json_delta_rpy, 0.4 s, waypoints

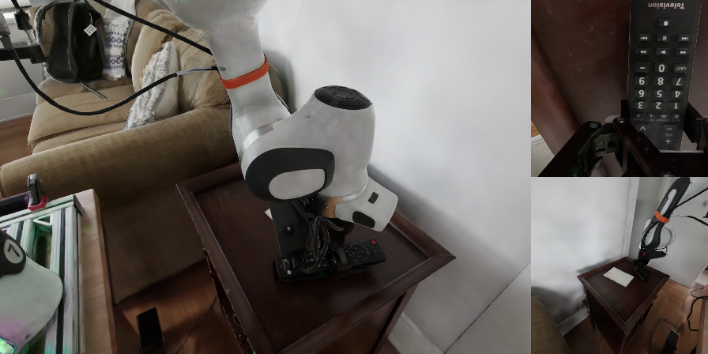R 507 -118 38, 5 -2 -100, 32 95 0, 51. Camera 258 -366 530, 33 69 -64, 89 -45 -3

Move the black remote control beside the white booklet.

{"arm": {"position": {"x": 0.5, "y": 0.4, "z": 32.4}, "rotation": {"roll": 0.0, "pitch": 0.0, "yaw": -0.1}, "grip": 0.12}}
